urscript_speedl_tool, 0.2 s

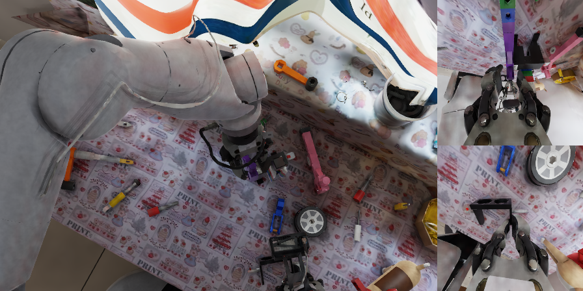R 150 994 -38, -6 93 35, 98 0 17, 4. L 65 934 180, 18 92 -35, 93 -5 35, 27. Camera 1030, 0 97 23, 100 0 0

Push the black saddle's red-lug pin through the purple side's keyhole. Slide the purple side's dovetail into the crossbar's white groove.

speedl(in_tool([0.019, 0.004, -0.041, 0.00, 0.00, 0.00]), a=5) # right
rq_move(255) # right
speedl(in_tool([-0.002, -0.003, -0.058, 0.00, 0.00, 0.00]), a=5) # left
rq_move(196) # left
